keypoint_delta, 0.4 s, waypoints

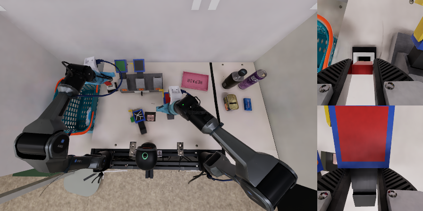R 58 587 151, -15 96 22, 99 14 9, 36. L -318 588 324, -9 92 38, 97 -1 26, 30. Camera 698, -1 96 28, 100 1 0

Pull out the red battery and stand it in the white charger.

R500501501536504501465494495 L497516500470500495528499510
